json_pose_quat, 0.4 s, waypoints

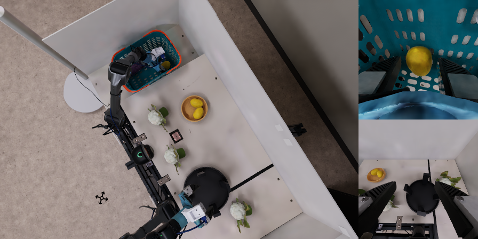R 204 -278 474, 78 3 -63, 2 -100 -2, 96. L 400 476 47, 45 -29 -85, 7 95 -29, 65. Camera 226 -17 1597, 6 9 -99, 86 -51 0
{"right": {"position": [0.204, -0.278, 0.474], "rotation": [0.014, -0.903, -0.005, -0.430], "gripper": 0.096}, "left": {"position": [0.400, 0.476, 0.047], "rotation": [0.234, 0.000, 0.961, -0.150], "gripper": 0.065}}

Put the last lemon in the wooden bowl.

{"left": {"position": [0.411, 0.474, 0.035], "rotation": [0.239, 0.007, 0.961, -0.141], "gripper": 0.066}}
